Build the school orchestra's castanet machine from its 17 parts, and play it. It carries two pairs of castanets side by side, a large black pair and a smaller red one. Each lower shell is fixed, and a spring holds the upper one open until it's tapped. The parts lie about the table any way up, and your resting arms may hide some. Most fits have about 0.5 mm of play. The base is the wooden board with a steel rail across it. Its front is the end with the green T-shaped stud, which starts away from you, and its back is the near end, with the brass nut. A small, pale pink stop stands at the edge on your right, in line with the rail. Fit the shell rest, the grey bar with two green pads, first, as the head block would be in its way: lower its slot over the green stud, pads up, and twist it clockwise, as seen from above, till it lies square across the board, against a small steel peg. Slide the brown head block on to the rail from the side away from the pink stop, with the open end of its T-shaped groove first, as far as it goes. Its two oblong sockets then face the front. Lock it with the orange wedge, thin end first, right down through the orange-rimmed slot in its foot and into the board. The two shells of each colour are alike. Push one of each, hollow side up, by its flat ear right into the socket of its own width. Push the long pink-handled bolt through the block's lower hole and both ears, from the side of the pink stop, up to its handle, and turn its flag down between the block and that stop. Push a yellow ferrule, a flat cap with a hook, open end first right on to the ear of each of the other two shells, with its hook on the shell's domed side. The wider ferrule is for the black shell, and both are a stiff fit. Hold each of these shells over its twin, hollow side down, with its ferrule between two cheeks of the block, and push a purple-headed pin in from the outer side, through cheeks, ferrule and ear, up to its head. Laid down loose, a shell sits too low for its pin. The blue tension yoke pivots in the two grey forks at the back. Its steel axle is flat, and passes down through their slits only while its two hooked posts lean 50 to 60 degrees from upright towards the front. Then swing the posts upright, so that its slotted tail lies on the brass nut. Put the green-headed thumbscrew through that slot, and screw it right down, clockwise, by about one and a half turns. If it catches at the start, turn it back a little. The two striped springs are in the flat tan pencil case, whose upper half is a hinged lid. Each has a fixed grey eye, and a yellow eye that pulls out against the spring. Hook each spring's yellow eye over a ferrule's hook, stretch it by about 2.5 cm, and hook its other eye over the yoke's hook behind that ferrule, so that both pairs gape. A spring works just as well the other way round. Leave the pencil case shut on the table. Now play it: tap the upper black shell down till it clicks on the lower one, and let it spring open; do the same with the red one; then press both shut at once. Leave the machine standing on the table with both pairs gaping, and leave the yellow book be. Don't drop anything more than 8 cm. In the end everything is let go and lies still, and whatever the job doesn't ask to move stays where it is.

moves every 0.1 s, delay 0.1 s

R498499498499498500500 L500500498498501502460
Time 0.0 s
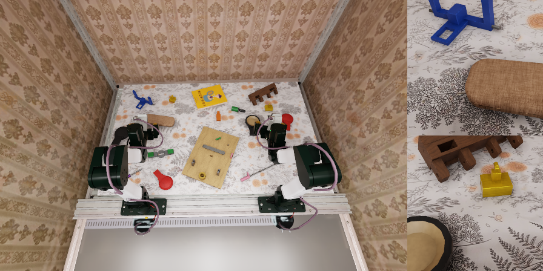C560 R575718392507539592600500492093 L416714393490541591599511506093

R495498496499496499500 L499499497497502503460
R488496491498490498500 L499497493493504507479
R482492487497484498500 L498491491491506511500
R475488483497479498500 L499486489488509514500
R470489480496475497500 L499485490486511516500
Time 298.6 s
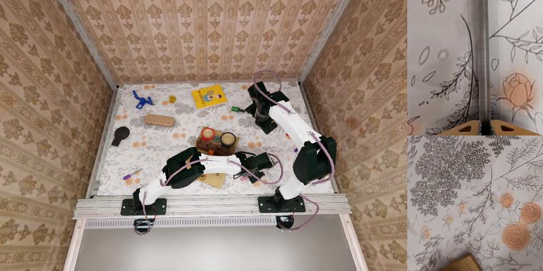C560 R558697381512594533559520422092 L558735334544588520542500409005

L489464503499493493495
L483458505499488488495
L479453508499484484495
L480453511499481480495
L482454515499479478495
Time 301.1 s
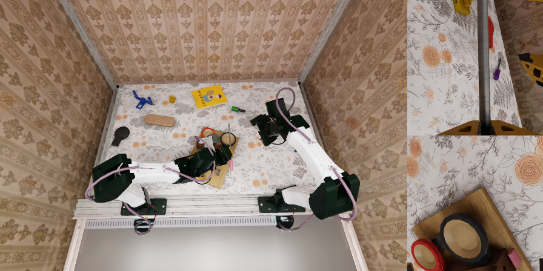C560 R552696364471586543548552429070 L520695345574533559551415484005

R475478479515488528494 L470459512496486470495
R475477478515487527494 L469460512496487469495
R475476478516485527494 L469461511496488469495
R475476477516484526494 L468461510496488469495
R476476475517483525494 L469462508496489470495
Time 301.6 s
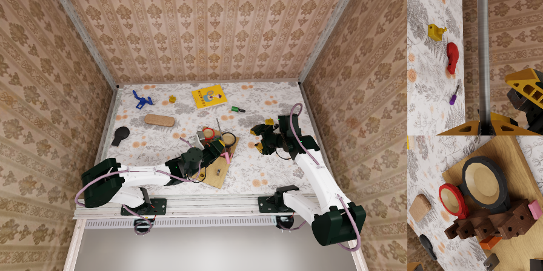C560 R546693354444568547535572440059 L512687349572517567524403498005

R476474474518482524494 L470463507497490471495
R476473473519480523494 L474469506498492476495
R476473472519479522494 L477475505499493481495
R477474470519478521494 L481481503500495487495
R478474468520477520494 L484485501502496491495
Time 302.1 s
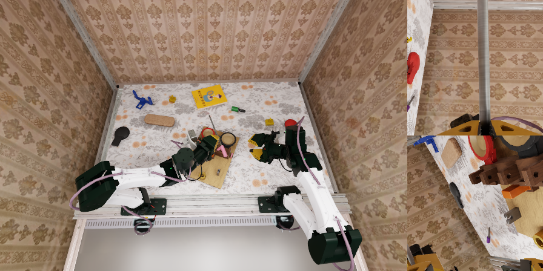C560 R540689344421544544523586455048 L507680351569504572500400506005

R479474467520477519495 L485487500502497493495
R479474466520476518500 L486489500503497494495
R479474468520477517500 L486490500503497495495
R480475469519478515500 L486490500503497495495
R485477476516483511500 L487490500503497496495
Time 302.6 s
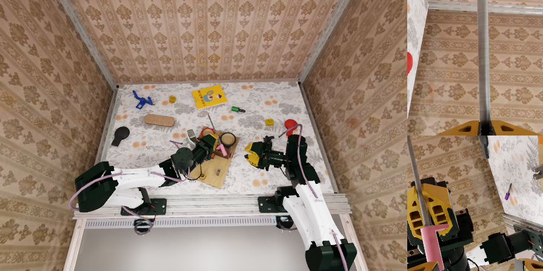C560 R534685334407520530512596474042 L506679351569502573496400506005

R485477483514487508500 L487490499503497496495
R486478488513491506500 L487490499503497496495
R486481490512492505500 L487490499503497496495
R489483495510496504500 L487490499503497496495
R491485500509499503500 L487490499503497496495
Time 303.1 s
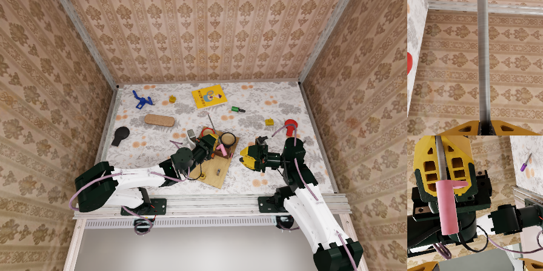C560 R528680329402510517507599485042 L506678351568502573496400506005

R492487501508500503500 L489491500503497496495
R493488503508501502500 L493493501502498497495
R493487503508501502500 L497498501
R494487503508501502500
R496487502508501503500
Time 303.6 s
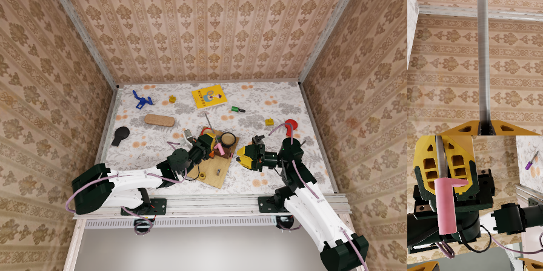C560 R525678328402509516507599488042 L503676351567498574492400504005

R498486501508501503500
R499487500508501503500
R499488499507500503500
R500488499507500503500
R500488498507499503500
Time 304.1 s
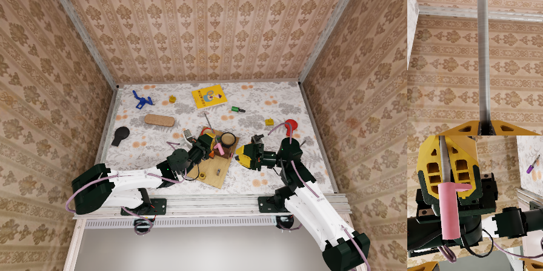C560 R524678329402509518507599488042 L503676351567498575492400504005

R500489498507499502500
R500489498507499502500
R500489498507500502500
R500489498507500502500
R500489498507500502500
R500489498506499502500
R500489497506499502500
R497487498507499502500
R494485499508499503500
R492484499508499503500
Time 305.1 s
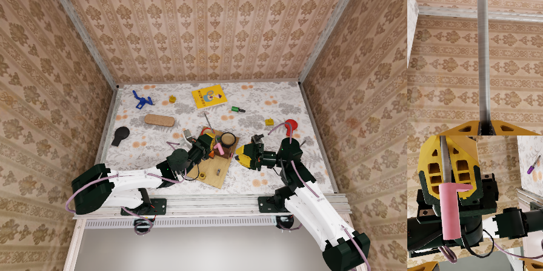C560 R524678329402509518507599488042 L503676351567498575492400504005

R492481501509500503500
R494480502509501503500
R495478502510501504500
R495475502511501504500
R496475501511500505500
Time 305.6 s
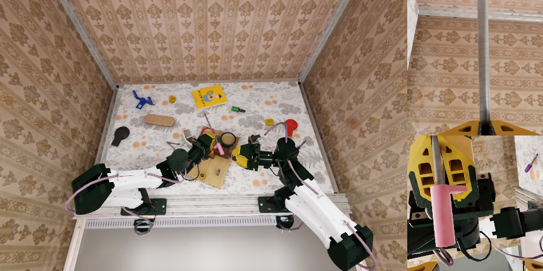C560 R521679329402510517508599488042 L503676351567498575492400504005

R497475501510500505500
R499477500510500505500
R499477499509500504500
R499478498509500504500
R499478498509500504500
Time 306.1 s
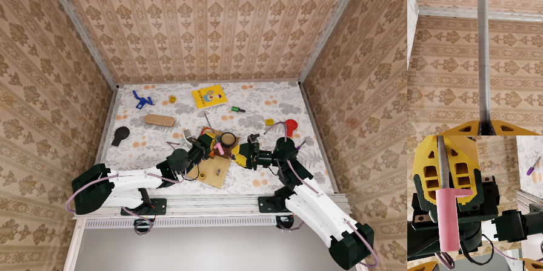C560 R520678330402509518508599489042 L503676351567498575492400504005

R500479498509499504500
R500479498509499504500
R500479498508499504500
R500479498508499504500
R500479499508500504500
R500479499508500504500
R500479498509500504500
R500479498509499504500
R500479498509499504500
R500500500500500500500
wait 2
R500497499
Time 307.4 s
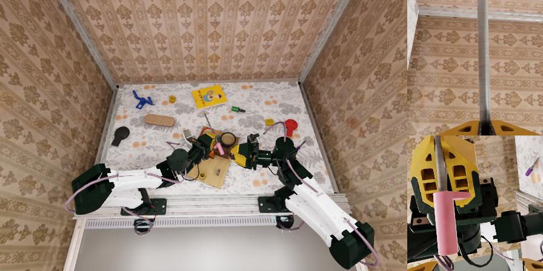C560 R520678330402510518508599488042 L503676351567498575492400504005

R501495498
R501495498
R500490498504499502500
R500480497509499504500
R501474496511499505500
R501475497510499505500
R500477498510499505500
R500478498509499505500
R500478498509499505500
R500479498509499504500
R500479498509499504500
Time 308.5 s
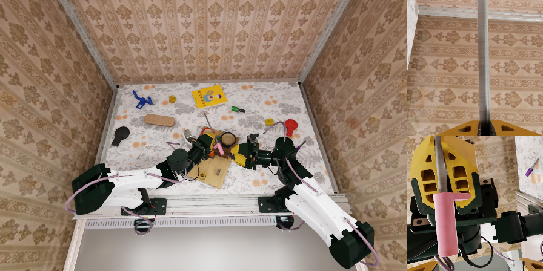C560 R520678331402510518508599488042 L503676351567498575492400504005

R500479497509499504500
R500479497509499504500
R500480498508499504500
R500479498508500504500
R500479498508500504500
R500479498509499504500
R500480497509499504500
R500479497508499504500
R500500500500500500500
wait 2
R501496498
R501491498504500502500
R500481497508499504500
R500477496510499505500
R500479497509499504500
R500479497509499504500
R500480498508499504500
R500480498508499504500
R500480498508499504500
R500480498508499504500
R500480498508499504500
R500480498508499504500
R500480498508499504500
R500480498508499504500
R500482498508499504500
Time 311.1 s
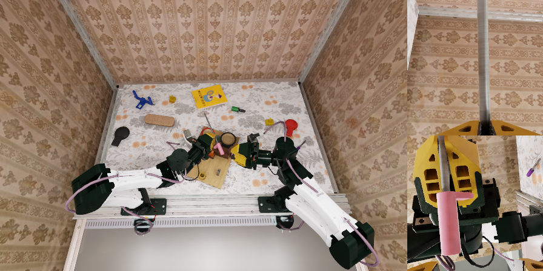C560 R520677331402509518507599490042 L503676351566498575492400504005

R500487498506499503500
R500493498503499501500
R499497499
R499498499
hold
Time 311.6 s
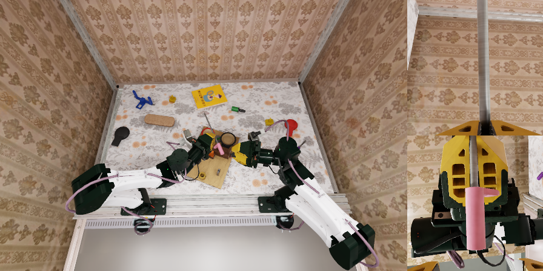C560 R520673330402505519505600495042 L503676351566498575492400504005

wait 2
R498500499
R495500500
R489500501501499498500
R485499504502500497500
R483501508502501497500
R484503511502503497500
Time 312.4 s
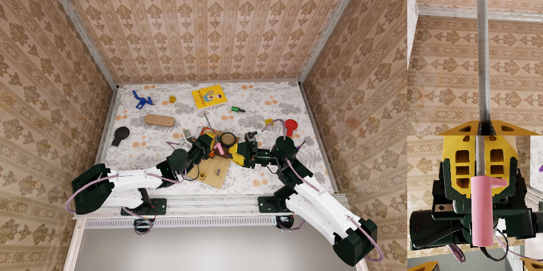C560 R516672329401506514506600496042 L503676351566498575492400504005

R490503510503504498500
R492500509503504499500
R492499508503504499500
R493499507503503500500
R493499507503502500500
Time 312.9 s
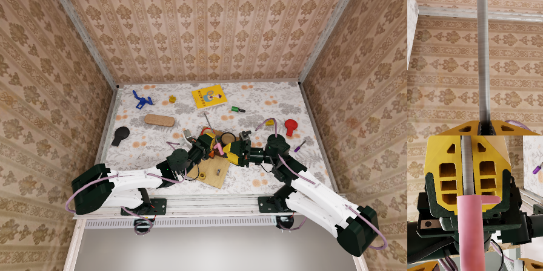C560 R512674330402510514509599494042 L503676351566498575492400504005

R493500507503503500500
R494500506502502500500
R494499505502502500500
R493499506502503500500
R493499506502502500500
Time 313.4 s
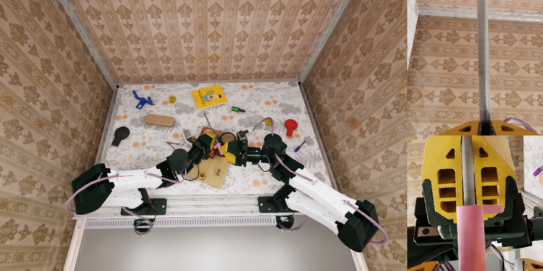C560 R509674331402510515509599495042 L503676351566498575492400504005

R495500505
R497499506502503500500
R498499505502503500500
R499499504
R499500504
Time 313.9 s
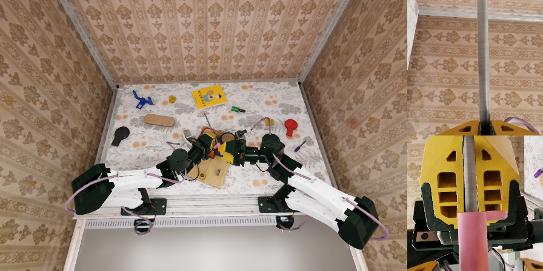C560 R508674332402510515509599496042 L503676351566498575492400504005

R499500504
R499500503
R499500503
R499500503
R499500503
R499500503
R499500503
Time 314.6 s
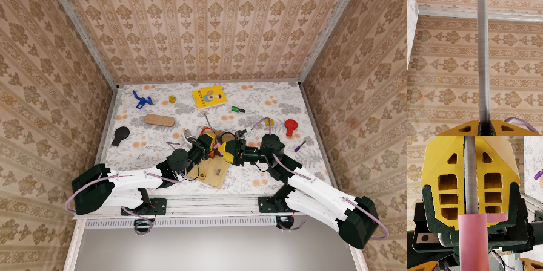C560 R508674332402510516509599496042 L503676351566498575492400504005

R500500502
hold
hold
hold
R500500501501500500460
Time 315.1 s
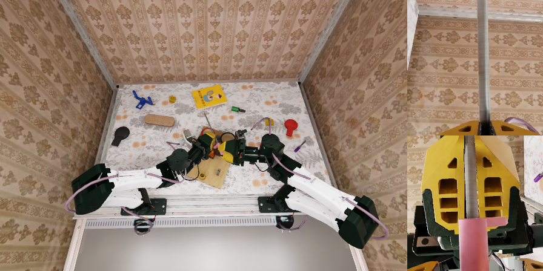C560 R508675332402510517509599496042 L503676351566498575492400504005

R500500501501500500460
R500500501500500500481
R500501501500500500487
R500501500500500500487
R500500500500500500487
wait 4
L500499500500500499530
L500499500500500500530
